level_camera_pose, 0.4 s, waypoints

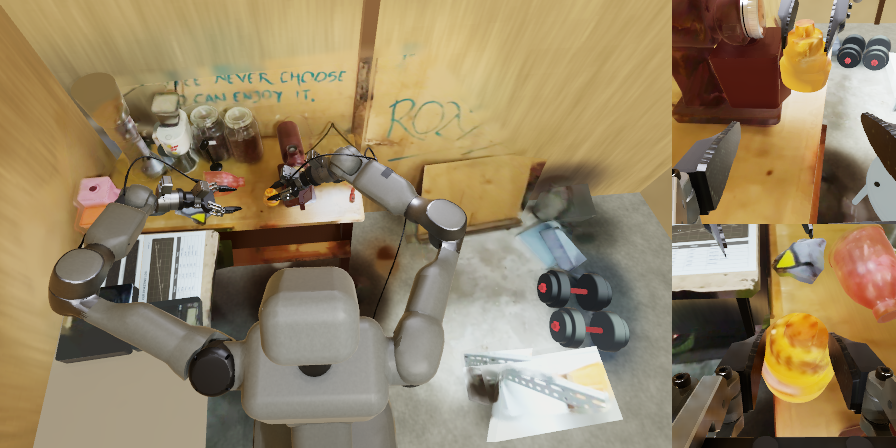R -208 1061 730, -82 57 1, 0 -1 100, 42. L -316 1060 707, 84 45 31, 34 0 -94, 75. Camera 1235, 1 87 50, 100 -1 0
R448765433418557501500499600042 L421765427584545531534500406075

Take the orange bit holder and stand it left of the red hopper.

R440766432418557497496499600000 L422768428585546526529500404074
